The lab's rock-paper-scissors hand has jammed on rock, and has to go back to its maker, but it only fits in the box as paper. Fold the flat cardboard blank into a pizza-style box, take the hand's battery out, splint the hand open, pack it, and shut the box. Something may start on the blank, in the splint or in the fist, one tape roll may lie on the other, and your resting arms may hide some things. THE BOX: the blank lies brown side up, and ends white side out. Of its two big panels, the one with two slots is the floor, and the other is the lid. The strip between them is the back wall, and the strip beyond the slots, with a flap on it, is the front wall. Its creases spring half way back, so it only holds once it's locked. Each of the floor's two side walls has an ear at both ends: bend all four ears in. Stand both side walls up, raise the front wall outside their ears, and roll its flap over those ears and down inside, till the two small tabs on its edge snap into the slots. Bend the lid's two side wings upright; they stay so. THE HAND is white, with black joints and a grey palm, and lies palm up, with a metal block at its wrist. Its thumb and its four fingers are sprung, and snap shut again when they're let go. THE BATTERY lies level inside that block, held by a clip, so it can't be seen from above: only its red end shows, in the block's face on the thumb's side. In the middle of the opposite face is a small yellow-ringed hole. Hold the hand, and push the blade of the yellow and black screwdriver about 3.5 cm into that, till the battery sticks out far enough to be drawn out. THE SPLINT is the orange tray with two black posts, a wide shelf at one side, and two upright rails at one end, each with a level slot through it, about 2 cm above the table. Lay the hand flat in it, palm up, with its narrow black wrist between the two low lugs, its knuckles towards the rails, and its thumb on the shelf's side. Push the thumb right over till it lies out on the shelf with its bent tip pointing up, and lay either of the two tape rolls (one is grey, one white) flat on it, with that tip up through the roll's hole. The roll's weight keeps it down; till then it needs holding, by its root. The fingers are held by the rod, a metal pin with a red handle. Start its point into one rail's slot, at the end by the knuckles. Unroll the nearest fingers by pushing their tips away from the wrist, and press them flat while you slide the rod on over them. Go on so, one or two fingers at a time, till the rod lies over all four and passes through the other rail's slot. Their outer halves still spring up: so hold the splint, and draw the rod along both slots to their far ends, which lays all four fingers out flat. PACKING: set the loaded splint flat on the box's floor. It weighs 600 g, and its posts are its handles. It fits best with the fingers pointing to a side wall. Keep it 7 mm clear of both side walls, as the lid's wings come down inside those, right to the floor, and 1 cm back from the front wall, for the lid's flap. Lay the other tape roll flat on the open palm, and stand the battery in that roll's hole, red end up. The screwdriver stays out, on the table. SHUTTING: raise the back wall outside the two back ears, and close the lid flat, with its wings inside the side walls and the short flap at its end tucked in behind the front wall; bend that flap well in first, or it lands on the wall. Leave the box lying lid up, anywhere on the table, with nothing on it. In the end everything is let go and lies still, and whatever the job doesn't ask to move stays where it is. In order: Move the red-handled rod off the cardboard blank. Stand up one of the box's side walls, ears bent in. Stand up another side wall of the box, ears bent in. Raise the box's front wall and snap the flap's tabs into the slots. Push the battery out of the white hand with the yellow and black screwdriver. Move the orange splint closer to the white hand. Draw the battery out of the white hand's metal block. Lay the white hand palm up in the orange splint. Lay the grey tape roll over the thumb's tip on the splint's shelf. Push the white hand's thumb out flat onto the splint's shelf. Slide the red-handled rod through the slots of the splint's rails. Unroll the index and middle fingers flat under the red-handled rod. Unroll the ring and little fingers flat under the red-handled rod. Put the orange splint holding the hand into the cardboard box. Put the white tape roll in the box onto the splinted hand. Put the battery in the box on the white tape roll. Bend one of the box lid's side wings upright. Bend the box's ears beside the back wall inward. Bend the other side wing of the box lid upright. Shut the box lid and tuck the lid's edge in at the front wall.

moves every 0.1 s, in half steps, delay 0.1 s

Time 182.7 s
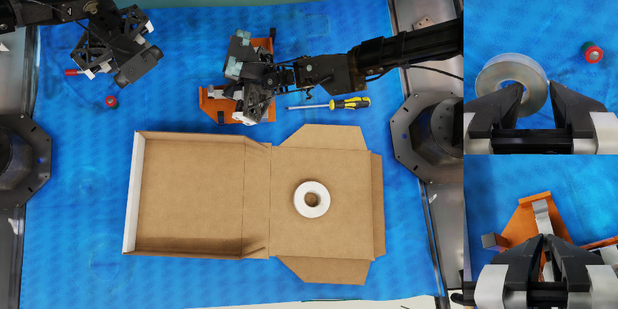C578 R493684327435574517523498597003 L444672335499600495426496433024

R511500507 L511486500
R513500506 L511486502
R513500506 L511486502
R511500507 L511486500
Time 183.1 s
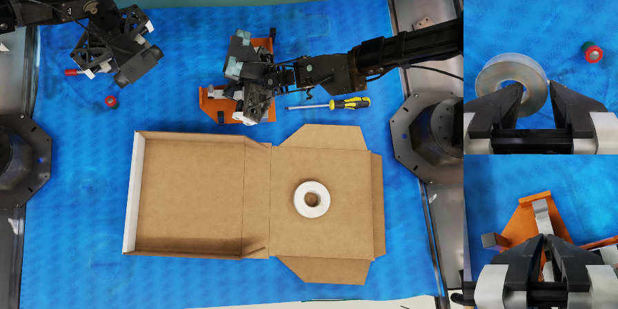C578 R493684327435574517523498597003 L444672335499600495426496433024

R511500507 L511486500
R511500507 L511488500
R511500507 L511488500
R511500507 L511486502
R511500507 L511488500
R511500507 L511486502
R511500507 L511486502
R511500507 L511486502
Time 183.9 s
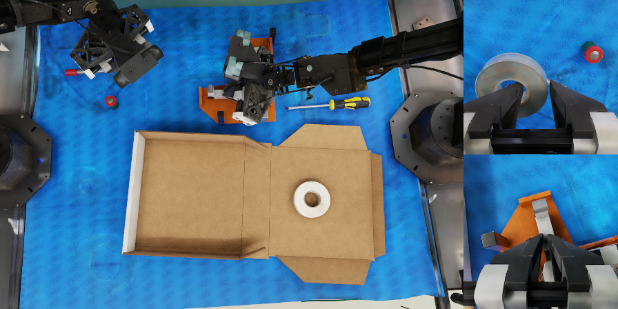C578 R493684327435574517523498597003 L444672335499600495426496433024

R511500507 L511486502
R511500507 L511486502
R511500507 L510490499
R511500507 L506494498
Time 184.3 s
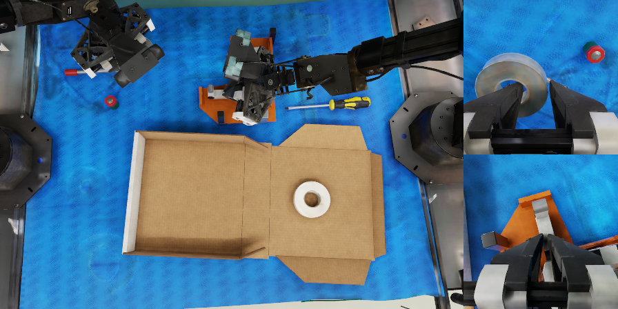C578 R494684327435574517523498597003 L445671335500600495426497433024

R509500507 L502496499
R508500506 L503496501
R508500506 L503496501
R508500506 L503496501
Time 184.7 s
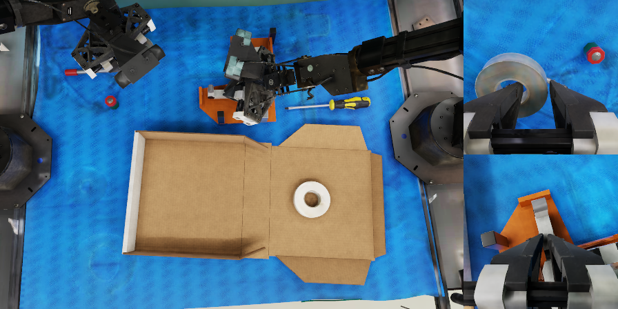C578 R494684327435574517523499597003 L445670335500600496426497433024

R511502507 L512494492501514497490
R513502506501502502500 L524492483501528496490
R515502507 L532492478501538496490
R516502509 L534490477502540495490
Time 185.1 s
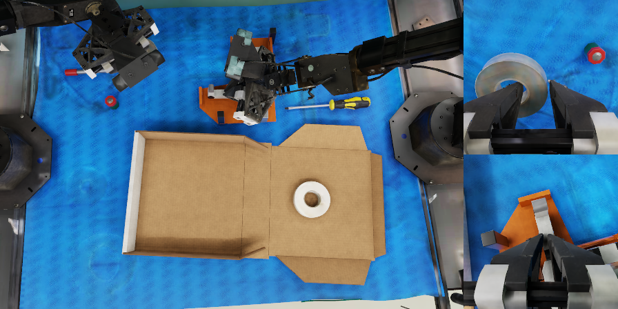C578 R494683327434574516523499597003 L447670334501600496419498441024

R514502510501504502500 L534492475503542497490
R514504510 L534494477501542497490
R514504510 L536494476501542497490
R512504511 L532498478501540497490
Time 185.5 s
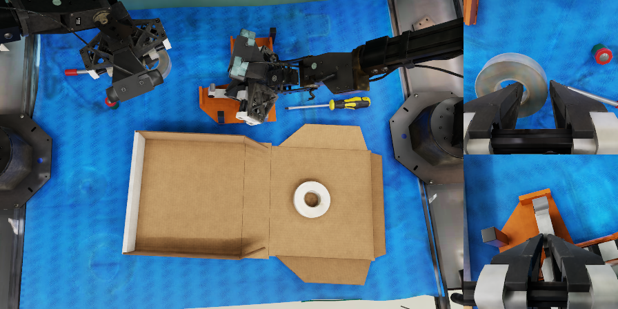C578 R495683327433573516522498598003 L454668330502600498407501464024

R512504511 L532500476501538497490
R512506509 L534498475501538497490
R512504509 L546502479499532498490
R512506509 L560506483500528500490
